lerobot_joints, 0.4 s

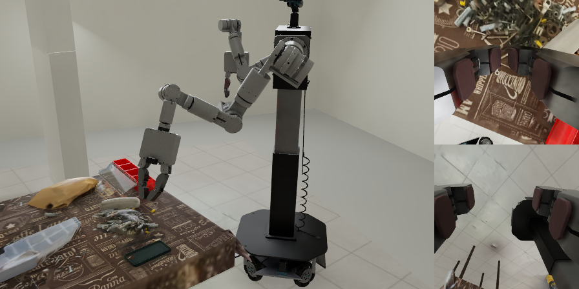R joints 154 -107 -62 -99 120 -143 -143, 353 -442 203, 0 2 -100, -100 3 0, 101. L joints -122 -93 69 -91 33 101 -43, 522 777 59, 14 40 -91, 95 -32 1, 23. Torso joints 338. Base. Head 53 44. Camera -61 2254 864, 18 -92 -34, -98 -20 0
{"right_j1.pos": 154.0, "right_j2.pos": -106.7, "right_j3.pos": -61.9, "right_j4.pos": -99.1, "right_j5.pos": 120.3, "right_j6.pos": -143.0, "right_j7.pos": -143.0, "right_grip.pos": 100, "left_j1.pos": -121.8, "left_j2.pos": -93.4, "left_j3.pos": 69.3, "left_j4.pos": -91.1, "left_j5.pos": 33.4, "left_j6.pos": 100.6, "left_j7.pos": -42.8, "left_grip.pos": 23, "t1.pos": 337.9, "forward.pos": 0.0, "left.pos": 0.0, "turn_left.pos": 0.0, "pan.pos": 53.3, "tilt.pos": 43.9}

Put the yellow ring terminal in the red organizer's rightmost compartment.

{"right_j1.pos": 154.0, "right_j2.pos": -106.7, "right_j3.pos": -61.9, "right_j4.pos": -99.1, "right_j5.pos": 120.3, "right_j6.pos": -143.0, "right_j7.pos": -143.0, "right_grip.pos": 100, "left_j1.pos": -121.4, "left_j2.pos": -93.6, "left_j3.pos": 67.5, "left_j4.pos": -91.5, "left_j5.pos": 34.7, "left_j6.pos": 100.2, "left_j7.pos": -42.4, "left_grip.pos": 22, "t1.pos": 337.9, "forward.pos": 0.0, "left.pos": 0.0, "turn_left.pos": 0.2, "pan.pos": 53.3, "tilt.pos": 43.9}
